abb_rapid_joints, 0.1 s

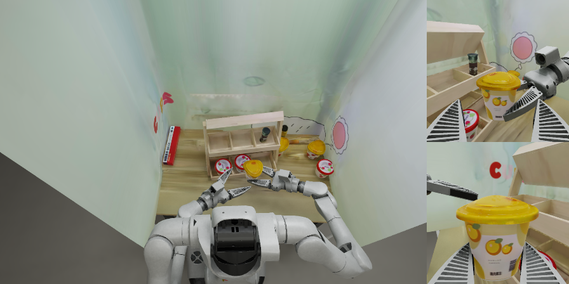R joints -106 -48 11 -108 34 7 55, 383 -139 203, 42 87 -25, 90 -43 0, 81. L joints 120 7 11 -150 14 20 -43, 327 -64 269, 61 -75 -26, -78 -63 0, 118. Camera -186 43 1434, 53 2 -85, -1 -100 -3
T_ROB_R: MoveAbsJ [-105.7,-47.5,10.8,-107.6,33.9,7.5,55.1], vmax, fine, tool0;
T_ROB_R: g_MoveTo 80.7;
T_ROB_L: MoveAbsJ [120.5,6.7,10.7,-149.8,14.4,20.2,-42.8], vmax, fine, tool0;
T_ROB_L: g_MoveTo 118.3;

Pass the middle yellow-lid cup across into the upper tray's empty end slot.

T_ROB_R: MoveAbsJ [-105.6,-47.5,10.9,-107.7,34.1,7.5,55.1], vmax, fine, tool0;
T_ROB_R: g_MoveTo 75.8;
T_ROB_L: g_MoveTo 119.5;
